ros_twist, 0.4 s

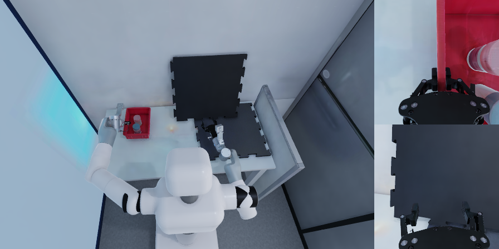R 552 -157 182, 95 32 8, 32 -95 2, 70. L 622 423 84, 57 3 -82, 3 -100 -1, 12. Camera -196 26 1246, 56 -3 -83, -4 -100 1

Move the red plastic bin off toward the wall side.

right_twist: {linear: {x: 0.000, y: 0.000, z: 0.000}, angular: {x: 0.00, y: 0.00, z: 0.00}}
right_gripper: {position: 0.070}
left_twist: {linear: {x: -0.092, y: 0.198, z: -0.004}, angular: {x: -0.01, y: 0.00, z: 0.04}}
left_gripper: {position: 0.000}
